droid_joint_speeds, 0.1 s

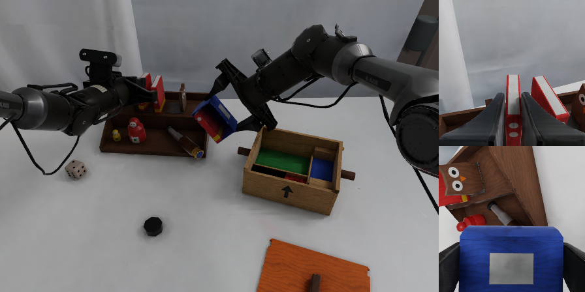R joints 0 140 -122 43 54 21, 527 -12 118, 26 67 -70, -29 -63 -72, 81. L joints 0 131 -84 22 -27 -17, 616 185 135, 92 -28 -27, -29 -96 0, 14. Camera 16 -10 485, 74 1 -67, 1 -100 -1

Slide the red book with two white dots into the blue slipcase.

[0.03, -0.07, 0.11, 0.00, 0.00, -0.17, 0.60, 0.02, -0.22, -0.09, 0.35, 0.25, -0.37, 1.00]
